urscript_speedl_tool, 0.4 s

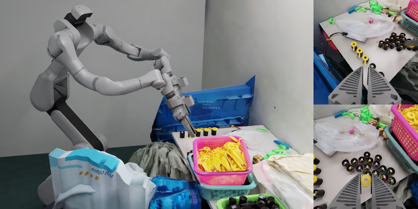R 200 800 1727, 51 85 -14, -26 0 -96, 29. L 187 764 1957, 47 84 -27, -50 0 -87, 14. Camera 907, 0 34 94, 100 0 0

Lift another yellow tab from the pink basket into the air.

speedl(in_tool([-0.065, -0.078, 0.050, -0.08, -0.01, 0.10]), a=5) # right
rq_move(214) # right
speedl(in_tool([0.007, -0.003, -0.003, 0.01, 0.01, 0.00]), a=5) # left
rq_move(223) # left
